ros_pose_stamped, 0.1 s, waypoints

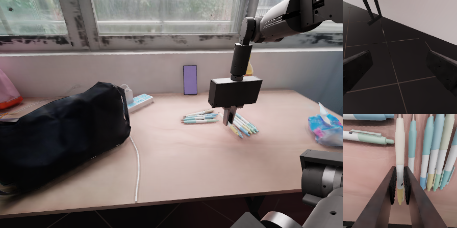R 420 -497 33, -1 0 -100, -40 -92 0, 11. L 566 403 -370, 74 1 -67, 1 -100 0, 86. Base. Head -35 32. Camera 129 -43 370, 70 -49 -52, -57 -82 0
right_pose: {position: {x: 0.4195, y: -0.4971, z: 0.0327}, orientation: {x: -0.979, y: 0.202, z: 0.003, w: 0.000}}
right_gripper: {position: 0.0107}
left_pose: {position: {x: 0.5659, y: 0.4033, z: -0.3698}, orientation: {x: -0.915, y: -0.006, z: -0.404, w: 0.001}}
left_gripper: {position: 0.0860}
base: {forward: 0.0000, left: 0.0000, turn_left: 0.000}
head: {pan: -0.608, tilt: 0.558}

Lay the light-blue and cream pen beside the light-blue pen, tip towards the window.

right_pose: {position: {x: 0.4191, y: -0.4949, z: 0.0286}, orientation: {x: -0.976, y: 0.218, z: 0.001, w: -0.001}}
right_gripper: {position: 0.0068}
left_pose: {position: {x: 0.5660, y: 0.4033, z: -0.3697}, orientation: {x: -0.915, y: -0.006, z: -0.404, w: 0.001}}
base: {forward: -0.0001, left: 0.0000, turn_left: -0.001}
head: {pan: -0.606, tilt: 0.558}
